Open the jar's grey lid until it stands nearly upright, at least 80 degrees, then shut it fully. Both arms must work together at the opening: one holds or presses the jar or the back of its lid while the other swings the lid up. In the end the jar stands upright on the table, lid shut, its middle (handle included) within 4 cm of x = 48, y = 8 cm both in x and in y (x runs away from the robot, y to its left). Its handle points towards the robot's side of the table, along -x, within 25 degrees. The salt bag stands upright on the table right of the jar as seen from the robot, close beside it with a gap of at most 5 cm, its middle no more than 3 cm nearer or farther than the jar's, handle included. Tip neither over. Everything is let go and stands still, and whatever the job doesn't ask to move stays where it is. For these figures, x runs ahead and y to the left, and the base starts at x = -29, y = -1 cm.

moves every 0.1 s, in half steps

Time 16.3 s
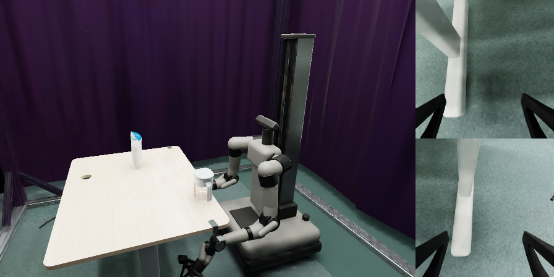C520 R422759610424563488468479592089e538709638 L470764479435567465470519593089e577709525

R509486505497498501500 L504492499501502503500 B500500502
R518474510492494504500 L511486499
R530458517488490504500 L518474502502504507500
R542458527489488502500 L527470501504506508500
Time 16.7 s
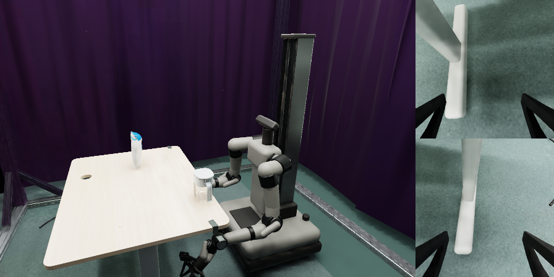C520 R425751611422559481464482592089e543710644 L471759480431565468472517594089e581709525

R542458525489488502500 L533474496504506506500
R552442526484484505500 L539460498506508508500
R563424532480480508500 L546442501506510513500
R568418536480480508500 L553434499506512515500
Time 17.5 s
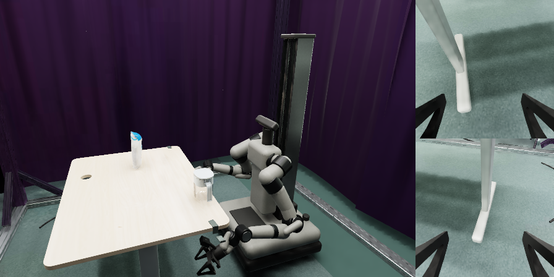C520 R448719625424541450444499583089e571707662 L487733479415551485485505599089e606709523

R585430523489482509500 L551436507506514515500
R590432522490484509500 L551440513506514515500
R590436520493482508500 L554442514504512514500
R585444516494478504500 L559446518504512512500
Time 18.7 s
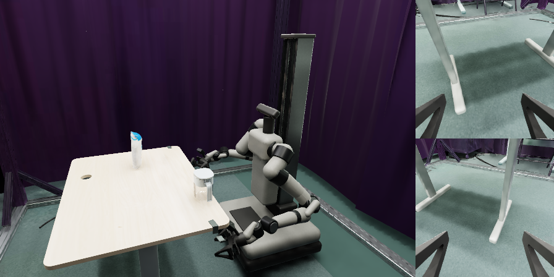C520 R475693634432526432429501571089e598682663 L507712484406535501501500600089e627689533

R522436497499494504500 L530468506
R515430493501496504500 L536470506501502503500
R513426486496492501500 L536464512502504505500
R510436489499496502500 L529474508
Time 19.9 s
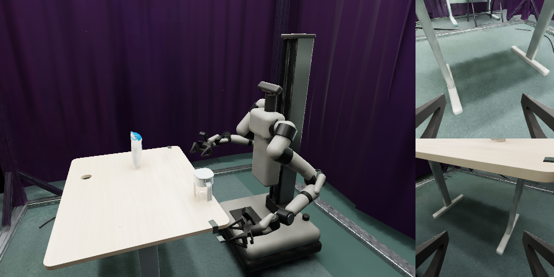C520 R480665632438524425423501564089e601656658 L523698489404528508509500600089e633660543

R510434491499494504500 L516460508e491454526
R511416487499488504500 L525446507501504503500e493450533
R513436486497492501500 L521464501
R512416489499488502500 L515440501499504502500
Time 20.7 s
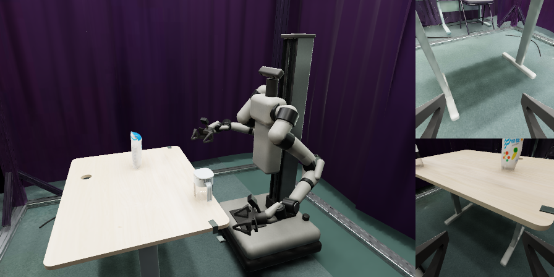C520 R483640629445520419417501556089e600635658 L527682492405526516516500599089e630641549

R513438487499496502500 L504452499
R512418489499490502500 L505434504500504500500
R515438486498496499500 L506454502e485448514
R512416489499488502500 L504438506501506498500e485446518
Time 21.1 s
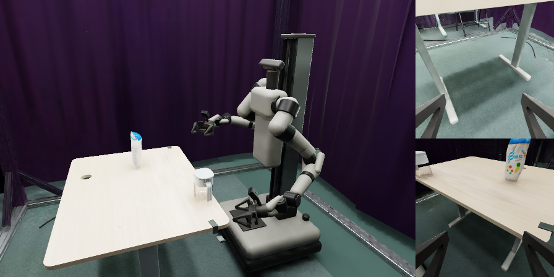C520 R484628628449518416415501552089e600625659 L528674493405526520520499598089e629632549

R515436486500494500500 L504454499
R512416489499488502500 L507436498498504499500
R513438487498492499500 L504452501
R509462492504500501500 L503472503e476450509
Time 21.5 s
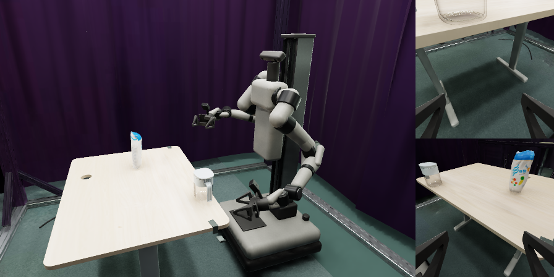C520 R485618627452518414413500549089e600615660 L529665493406526522523501597089e627623550

R510444484500492500500 L505456504500504500500e481446513
R513440487500496500500 L500456506
R512422483499488502500 L501434504500504500500
R512440483500494500500 L503452503
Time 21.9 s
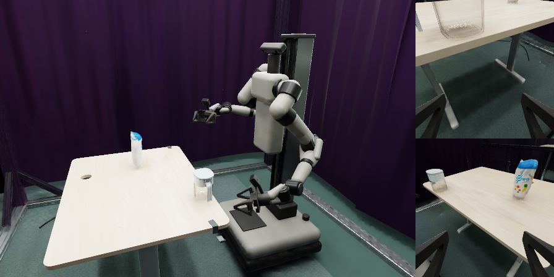C520 R487609625455518412411501546089e600605660 L529658493406525524525500597089e625615551

R505442460504490501500 L506436508500506500500e488440511
R499442434504480499500 L509422510501508498500e493438514
R500452451506488500500 L504438501
R499470447506488500500 L503448499498504499500
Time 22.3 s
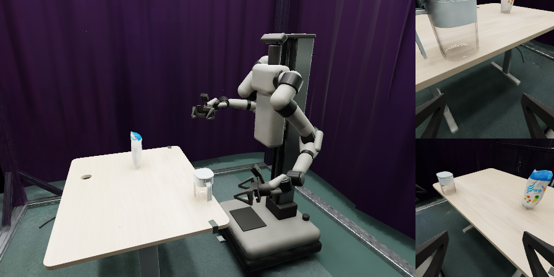C520 R486601615463520409408500538089e594592668 L529647495408526528529500596089e624606552

R494480439507488498500 L508454501501506498500
R492482423509480499500 L508448501501508498500
R496484450506486500500e440452564 L508458496e494500517
R492484451506488502500e428458562 L508468494498508499500e489512513
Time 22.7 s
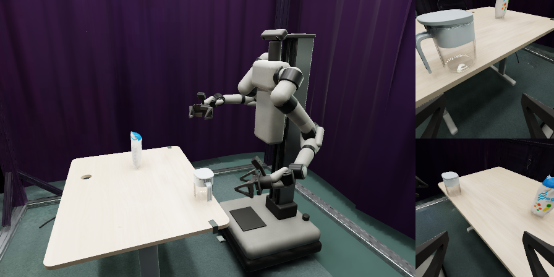C520 R483598604470525408405498531089e583582679 L530638495409526533535500594089e624602551

R493498434508484501500 L509480492501510498500
R495500422507480498500 L510478484499510497500
R492492449504486499500 L506482487498508499500
R492494451505486498500 L506488487499510497500
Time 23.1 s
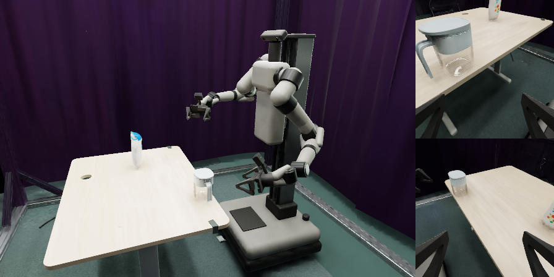C520 R482597593479529406402497521089e569577686 L532635493412527538540501592089e624603550

R490496437507486498500 L511490480499514496500
R485492427510482501500 L513488473498516495500
R485490457508488503500 L509494480499510497500
R483490458508490503500 L508494482499510497500
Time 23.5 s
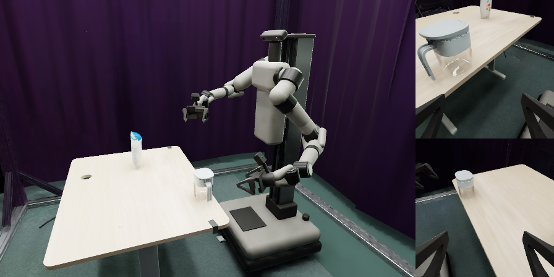C520 R480597581489533406401499511089e550569688 L534632490417530547549501587089e624602543

R482494443506488500500 L513494479499514496500
R479484432509482505500 L514488471497518497500e516478436
R471472456505490510500 L509492480496512499500e523476445
R479474457501490504500e462512470 L507498486497508497500
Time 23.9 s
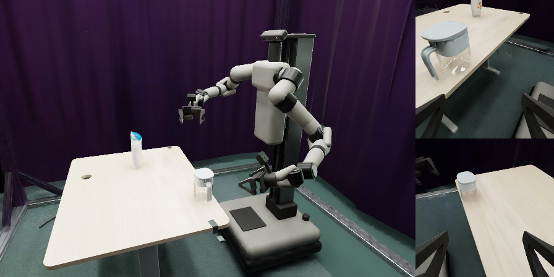C520 R477596569497538407400498502089e535566682 L536629485423533555558501581089e625598532

R489496458504490499500e462512468 L506500489501508498500
R489492458504490499500 L508502490501508496500
R487484464501492503500 L503496492499508497500e516480465
R493494470502492501500 L502496494e521476465
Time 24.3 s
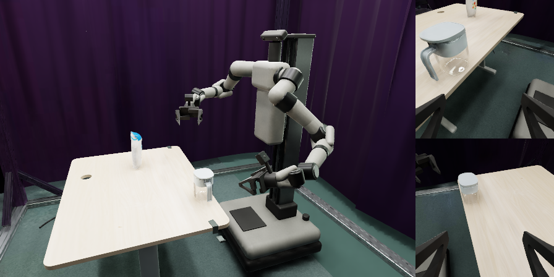C520 R475594561503540409400498496089e529568676 L536628483427534559563501578089e626596527

R496500480 L504504493498502499500
R497500484501496498500 L508510496501502498500
R499500485e482492490 L507508498
R501502485503496499500e482488492 L505502498e512486479
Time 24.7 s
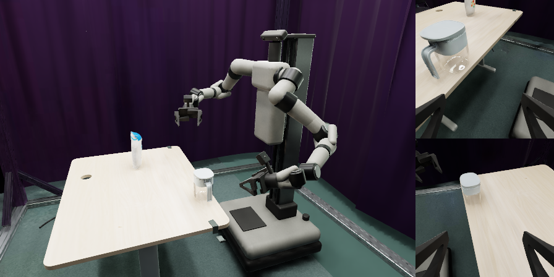C520 R475595558506542409400500493089e526568673 L537628483428534560564501577089e628593524

R494496487502496501500 L505502498501504498500e514482477
R492496487 L506508496
R499502489 L504508499
R504504493 L502506501
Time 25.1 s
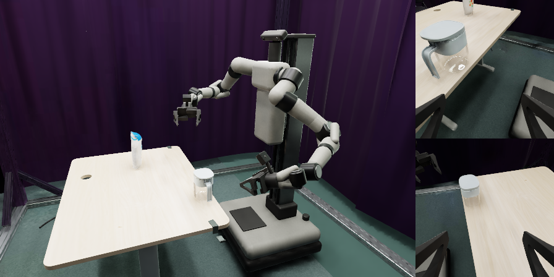C520 R474594555506542409400499493089e524568671 L538628482429535561565501576089e629591521

R501504498 L502504501e504496493
R502506501 L502504501e504496493
R502506501 L503506499
R504506501 L501506498
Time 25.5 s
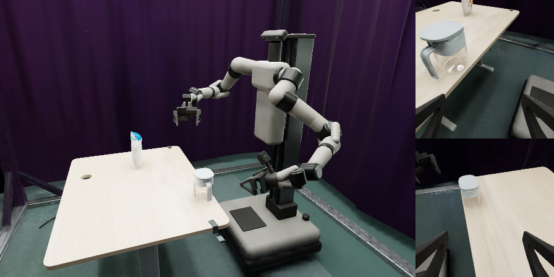C520 R474593555506542409400499493089e524568671 L538628482429535561566500575089e629590520

R504506501 L500504500
R502506501 L500504500
R502506501
R500504500
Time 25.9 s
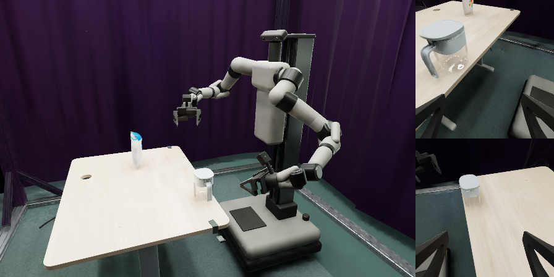C520 R474594555507542410400499492089e524568671 L538628482429535561565500576089e629590520

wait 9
B504503500
B508506500
B512509500
B515511500
B516513500
